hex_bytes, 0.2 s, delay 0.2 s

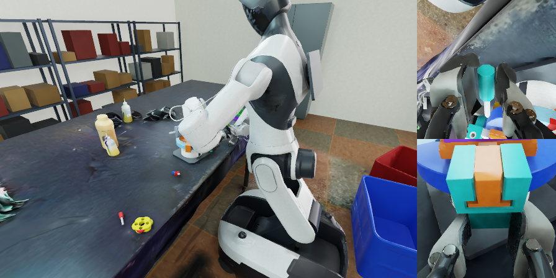R -5 618 1135, -91 14 -39, -39 1 92, 34. L 11 563 934, 30 95 13, -93 32 -20, 14. Camera 684, 0 47 88, 100 0 0

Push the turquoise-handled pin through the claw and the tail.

800800800800800800FFF70373F84988F7E8761FFF
